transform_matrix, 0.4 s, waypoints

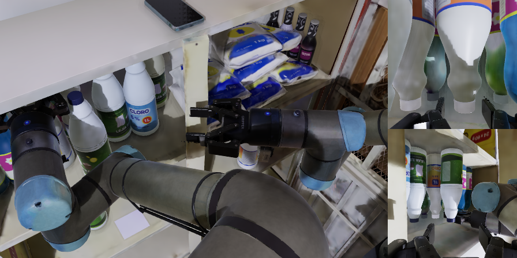R 419 194 207, 63 77 -7, -77 64 1, 65. L 652 449 244, 99 -14 -5, 14 99 1, 55. Camera 20 443 712, 57 -36 -74, -54 -84 0
right matrix: -0.052 -0.771 0.634 0.419 -0.051 0.636 0.770 0.194 -0.997 0.008 -0.072 0.207; gripper: 0.065
left matrix: -0.052 0.138 0.989 0.652 0.013 0.990 -0.137 0.449 -0.999 0.006 -0.053 0.244; gripper: 0.055

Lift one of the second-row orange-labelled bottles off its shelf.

right matrix: -0.052 -0.773 0.632 0.419 -0.051 0.634 0.772 0.194 -0.997 0.008 -0.073 0.207; gripper: 0.066
left matrix: -0.058 0.130 0.990 0.663 0.010 0.992 -0.129 0.448 -0.998 0.002 -0.058 0.242; gripper: 0.056
